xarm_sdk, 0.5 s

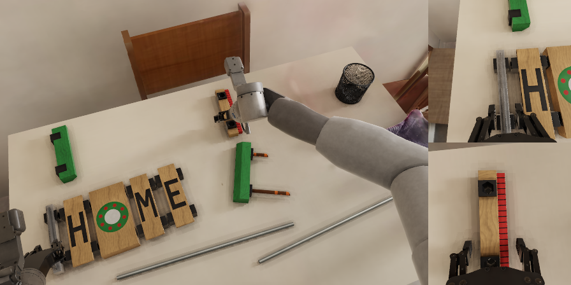R 643 -217 32, 50 -5 -86, -10 -99 0, 66. L 419 304 72, 67 2 -74, 3 -100 0, 30. Camera 121 20 811, 50 -18 -85, -33 -94 0
right.set_servo_cartesian([643.3, -217.5, 32.2, -179.8, -30.2, -6.0])
right.set_gripper_position(775)
left.set_servo_cartesian([419.3, 303.8, 71.6, -179.8, -42.3, 1.6])
left.set_gripper_position(354)

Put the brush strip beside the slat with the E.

right.set_servo_cartesian([645.7, -218.0, 20.7, -179.9, -30.1, -5.9])
right.set_gripper_position(774)
left.set_servo_cartesian([419.2, 304.0, 71.3, -179.9, -42.4, 1.6])
left.set_gripper_position(364)
